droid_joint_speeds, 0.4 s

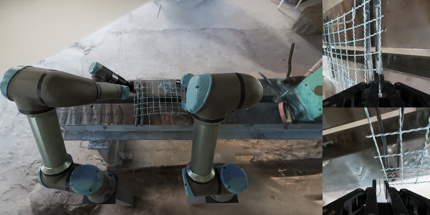R joints 92 -63 121 -186 -96 15, 636 -171 64, 60 -6 -79, 21 97 8, 19. L joints 79 -62 113 -157 -124 -15, 585 176 52, 11 -58 -81, 4 81 -58, 4. Camera -130 -2 968, 54 -1 -84, -1 -100 0

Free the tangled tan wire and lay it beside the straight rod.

[0.00, 0.00, 0.00, 0.00, 0.00, 0.00, 1.00, 0.00, 0.00, 0.00, 0.00, 0.00, 0.00, 1.00]
